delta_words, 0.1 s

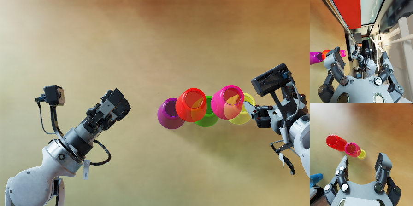R 234 950 218, -33 71 63, 88 -1 47, 83. L -64 862 200, 67 -9 73, 1 -99 -14, 107. Camera 1174, 0 98 21, 100 0 0

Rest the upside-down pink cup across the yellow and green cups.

R right 22 up 4 near 1 tipaway 1 cw 2 open 1 L tipaway 0 open 1
